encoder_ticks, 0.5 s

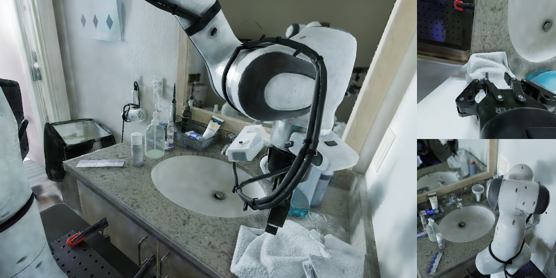R joints -17 -6 -29 -141 -4 137 35, 325 -341 104, 1 0 -100, 99 17 1, 49. Camera -35 -369 403, 80 45 -39, 53 -84 11
1851,1983,1716,443,2007,3601,2451,49

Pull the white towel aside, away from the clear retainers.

1842,2077,1704,461,2062,3668,2397,50
